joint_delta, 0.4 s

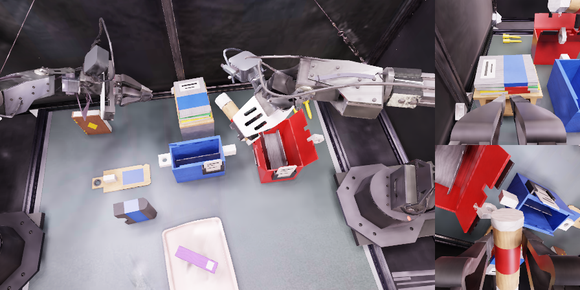R joints -22 -12 21 -6 60 39, 161 -140 206, 21 30 -93, -53 84 15, 29. L joints 56 10 26 -87 43 115, 315 79 168, 5 -90 -43, -100 -5 -2, 3. Camera -122 -38 732, 43 -6 -90, -14 -99 0

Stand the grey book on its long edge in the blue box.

R506488487484620659488 L470589464401482578499
